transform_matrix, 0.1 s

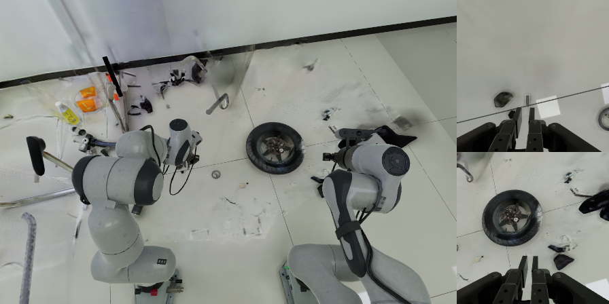R 352 -372 395, 49 0 -87, -5 -100 -2, 10. L 490 205 49, 0 0 -100, -4 -100 0, 14. Camera -99 34 1256, 48 -3 -88, -1 -100 2
right matrix: 0.871 -0.046 0.490 0.352 -0.051 -0.999 -0.002 -0.372 0.489 -0.023 -0.872 0.395; gripper: 0.010
left matrix: 0.999 -0.036 -0.003 0.490 -0.036 -0.999 0.003 0.205 -0.003 -0.003 -1.000 0.049; gripper: 0.014

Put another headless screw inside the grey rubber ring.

right matrix: 0.871 -0.045 0.490 0.352 -0.051 -0.999 -0.002 -0.372 0.489 -0.023 -0.872 0.395
left matrix: 0.998 -0.058 -0.004 0.501 -0.058 -0.998 0.001 0.205 -0.004 -0.001 -1.000 0.035
